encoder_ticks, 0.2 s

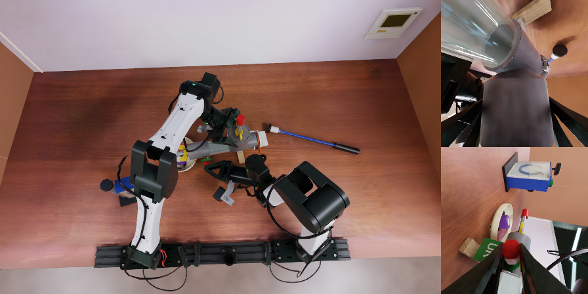R joints 34 111 26 67 -37 -107, 268 56 80, 29 93 -24, -3 26 96, 21. L joints -24 132 116 -74 50 -90, 359 -49 143, -31 -70 -64, 92 -40 1, 74. Camera 37 15 903, 35 0 -94, -4 -100 -1
2431,3307,2340,2811,1625,826,21,1773,3552,3369,1203,2618,1028,74

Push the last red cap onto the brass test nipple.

2423,3309,2349,2813,1648,828,10,1774,3566,3347,1204,2564,1032,63
